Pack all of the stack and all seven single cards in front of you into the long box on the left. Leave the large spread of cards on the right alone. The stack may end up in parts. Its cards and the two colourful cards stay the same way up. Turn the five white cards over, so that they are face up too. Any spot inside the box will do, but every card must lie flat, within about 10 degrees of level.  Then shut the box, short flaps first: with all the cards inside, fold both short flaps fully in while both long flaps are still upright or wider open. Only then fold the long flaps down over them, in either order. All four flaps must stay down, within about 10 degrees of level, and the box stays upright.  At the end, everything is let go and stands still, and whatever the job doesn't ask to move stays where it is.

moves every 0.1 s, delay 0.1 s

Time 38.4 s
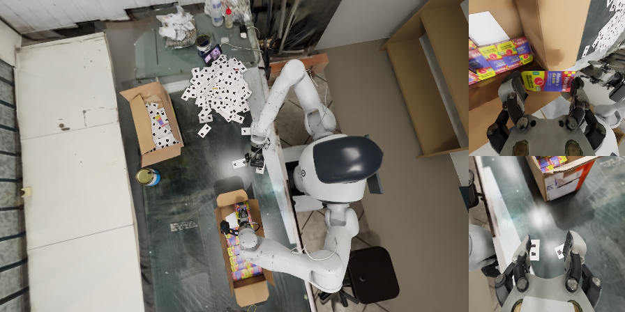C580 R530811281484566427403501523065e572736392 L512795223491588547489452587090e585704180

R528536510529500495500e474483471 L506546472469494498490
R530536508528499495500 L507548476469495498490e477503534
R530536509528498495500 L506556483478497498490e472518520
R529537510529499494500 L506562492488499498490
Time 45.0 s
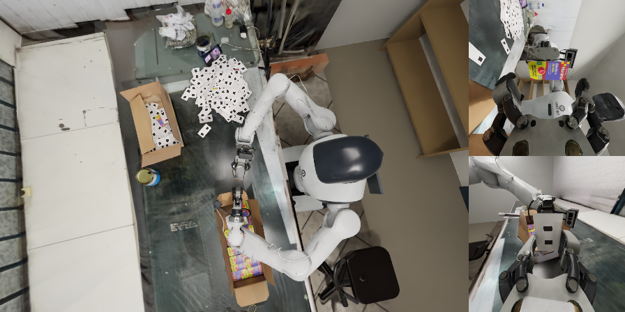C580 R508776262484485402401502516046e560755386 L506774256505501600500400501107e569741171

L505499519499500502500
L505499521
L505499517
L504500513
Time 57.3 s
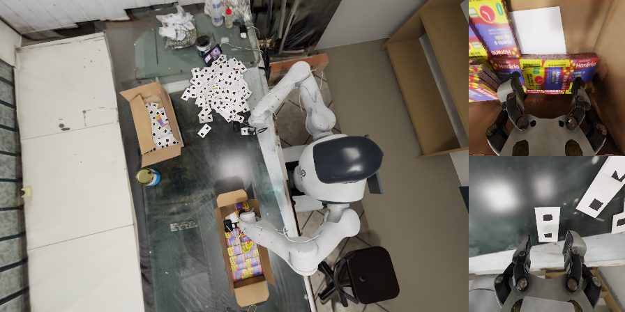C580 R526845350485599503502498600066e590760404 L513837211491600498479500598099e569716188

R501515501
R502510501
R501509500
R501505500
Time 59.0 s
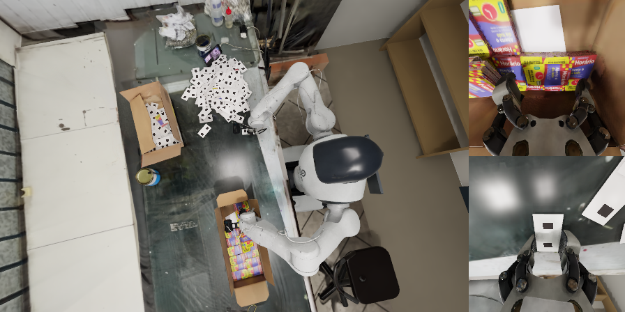C580 R526848350483599500499499600046e590761404 L514833212492600498479500598107e571714188

R488459463485485518490 L498443504
R489459455483484520490 L495442509514502502500
R489460454483484519490 L495448514527505502500e532497458
R490461455483484519490 L494453514530504502500e528509455
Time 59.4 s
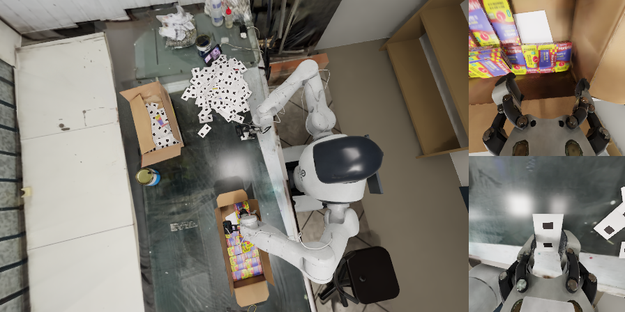C580 R521832334463589474476517595046e600760406 L514812215492599512483487598107e580706184

R489461455483485519490 L493454520530504503500
R490461455484485519490 L492459525530504503500
R491461455484484519490 L492465528530504502500
R492463455484484518490 L493475532530505501500
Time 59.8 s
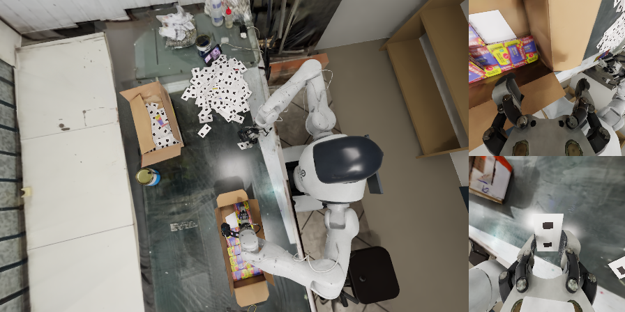C580 R517815315450566444448529580046e603760407 L512793223492584554490446583107e587711169

R491463455484484518490 L492480535530505501500
R490464455484484519490 L492483538530505501500
R490465455484484518490 L492484539530505501500
R492466455484484518490 L493485539530505500500
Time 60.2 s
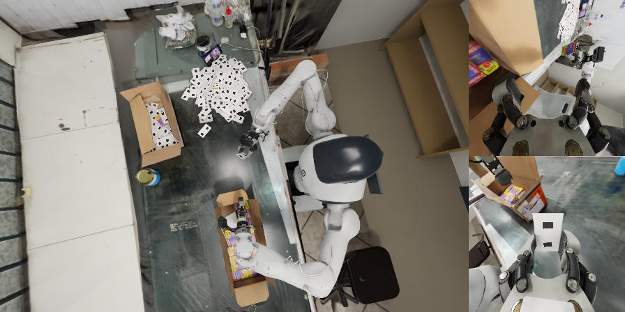C580 R513798295452535419423527557046e595760405 L510782238497552585497414552107e583723165

R491465455484484518490 L493486539529505500500
R492466454484483518490e454513480 L493488535526504501500
R491465454484483518490e452519474 L494490531523504500500e479536510
R492477458487487514490 L496494521516503500500
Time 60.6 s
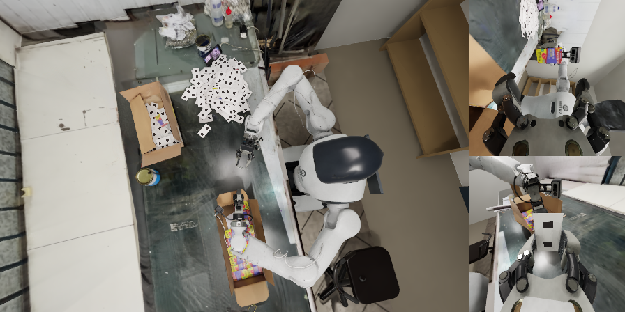C580 R511782276469502405406513531046e578762399 L507775252503514599501401514107e574736167

R493487462490490511490 L497497514510501500500
R496494473493494506490 L497498506505500500500
R497498483496497503490 L499500502
R499499492498498502490
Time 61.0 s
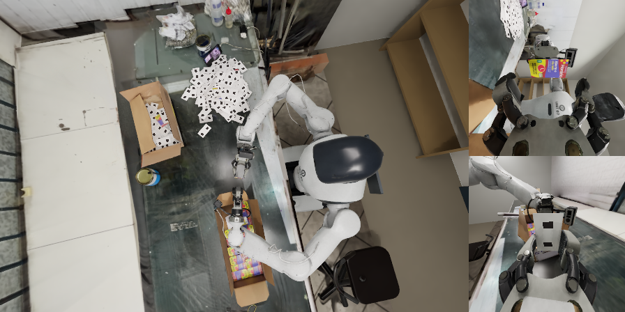C580 R508777264482486403402503518046e565767390 L506774256505501600500400501107e570742170

R500498497 Le498495503
R500498499 Le498495503
R500498499
R500498499
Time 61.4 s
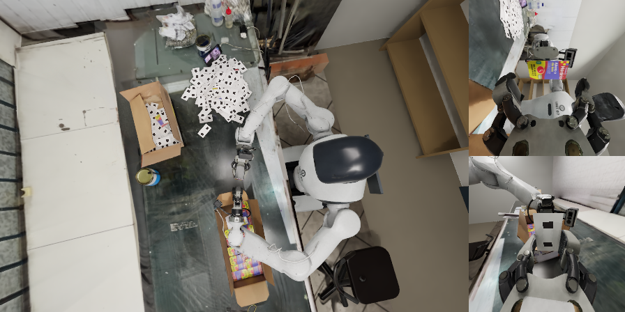C580 R508777262483485403401502517046e564768388 L506774256505501600501400501107e570742170

hold
hold
hold
hold
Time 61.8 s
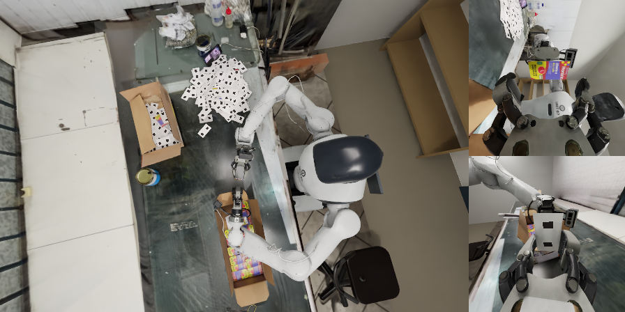C580 R508776262483485403401502517046e563768388 L506774256505501600501400501107e570742170

hold
L501499507
L502499513499500501500
L504499519
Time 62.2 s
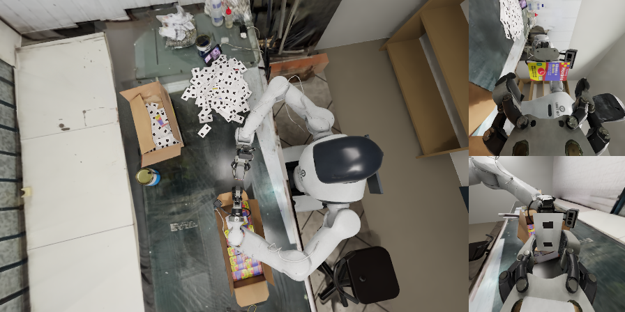C580 R508776262483485403401502517046e563768388 L506774258505501600501400501107e569741171

L504499520499499501500
L504500517
L504500513
L502501507500500500463e497493506
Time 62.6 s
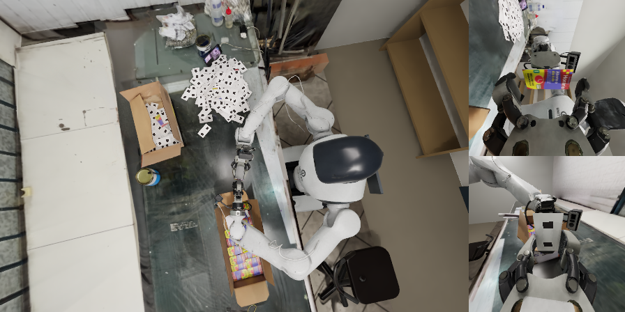C580 R508776262483485403401502517046e563768388 L507774265503502600502400502107e569739173

L502500503500500500463e498493506
L502501501499501500475
L501500501500501500481
R500501501501500500521 L501500501500500500481
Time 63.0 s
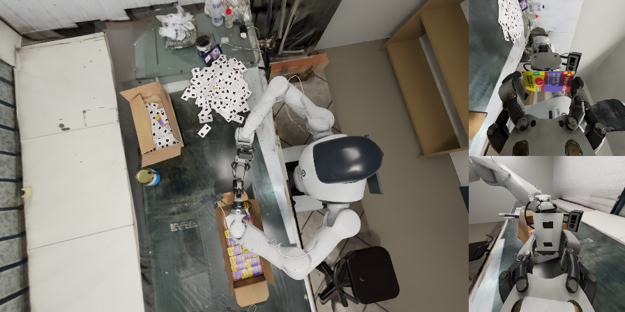C580 R508776262483485403401502516046e563768388 L507774266503502600502400502090e568737174

R500501501501500500521 L501501501500500500481
R501500514500501500516 L502505490493499499490
R503500527 L502509479487498499490
R490513541507503497500 L502512463478495499490
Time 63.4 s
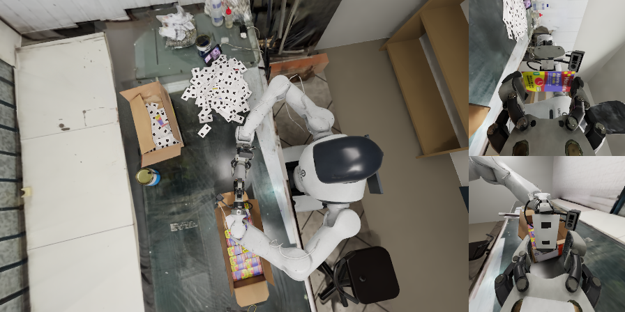C580 R509776266483485403401502517065e566767390 L508775264503509600501400509090e570734173

R478526549514506494500 L503516454471494499490
R467530552517510494500 L503514449470494500490
R466531550518510493500 L504515449470494499490
R466532549518509493500 L503516449469494499490
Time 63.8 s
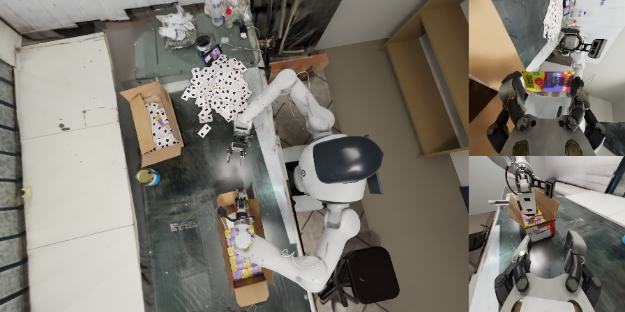C580 R500788285474507404404506526066e573764396 L510783246497548588497412548090e579720170

R465531548518509493500e505501503 L503515450469494500490
R465531548518509493500e501503500 L504519453470494499490e515476508
R466530548517509493500 L504523456470494499490e509480511
R467532548518509493500 L504530464470495499490
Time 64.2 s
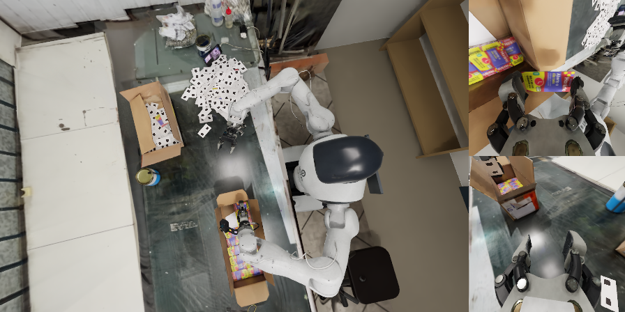C580 R486802305465535413409508540066e575763397 L511792227492582557490443581089e586709173

R467531547518509493500 L505535469469495499490
R467531547517509493500 L506541473469495498490
R466531546517508493500 L506544476469495498490
R466531546518508493500 L505554484478497498490
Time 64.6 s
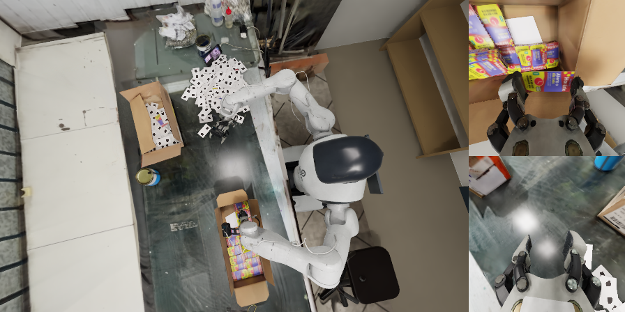C580 R472817325460560431415505553066e569763394 L512808215490598514482484597089e582704184

R467531546518509493500 L505561490487499498490
R467532547518509493500e472508473 L505557494494499498490e474532498
R467532548519509492500e468510465 L504547498e480531492
R476531532512507494500 L501528501
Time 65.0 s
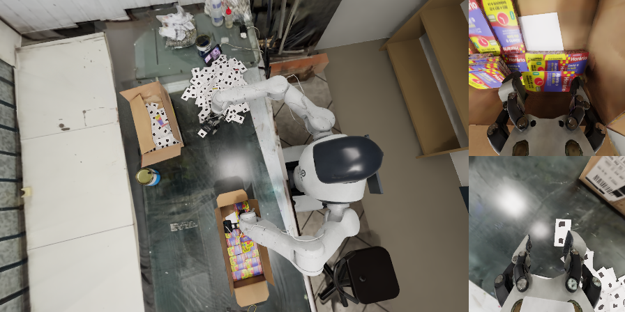C580 R459831346461581455423497563066e559764385 L513830211491600496480502598089e572711190

R485530518507504497500 L501515500
R494524509504501498500 L498505500
R500516503
R500507500
